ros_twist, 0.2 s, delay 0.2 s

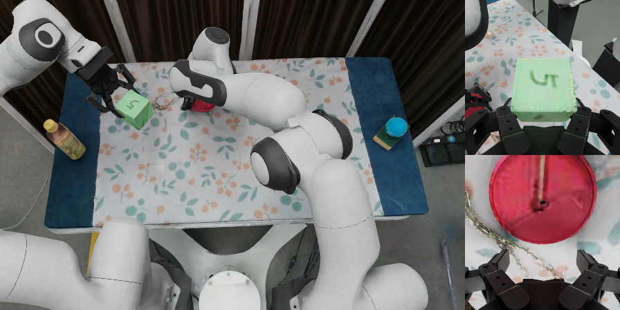R 623 230 23, -5 37 -93, -99 -12 1, 85. L 459 340 230, -34 -62 -71, -88 47 1, 59. Camera -30 22 1121, 38 2 -92, 9 -100 2

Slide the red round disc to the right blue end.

right_twist: {linear: {x: 0.000, y: -0.001, z: -0.002}, angular: {x: 0.00, y: 0.00, z: 0.01}}
right_gripper: {position: 0.085}
left_twist: {linear: {x: 0.000, y: 0.000, z: 0.000}, angular: {x: 0.00, y: 0.00, z: 0.00}}
left_gripper: {position: 0.019}
